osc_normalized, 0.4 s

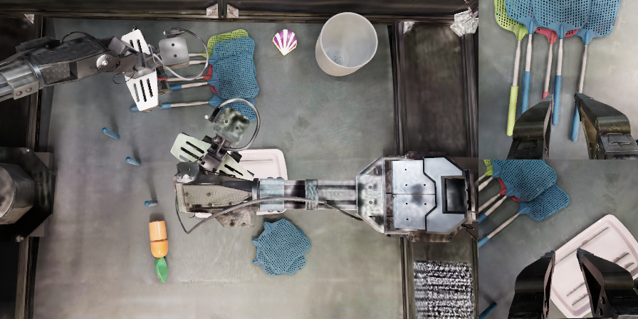R 92 -8 122, 41 -24 -88, -52 -86 -1, 25. L 240 122 77, 7 -37 -92, -97 -25 3, 26. Camera 0 -9 854, 10 -4 -99, 1 -100 4

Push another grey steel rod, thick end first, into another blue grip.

[-0.058, 0.011, -0.090, -0.006, 0.000, -0.453, 0.21, -0.060, 0.087, 0.159, 0.368, 0.122, 0.217, 0.17]
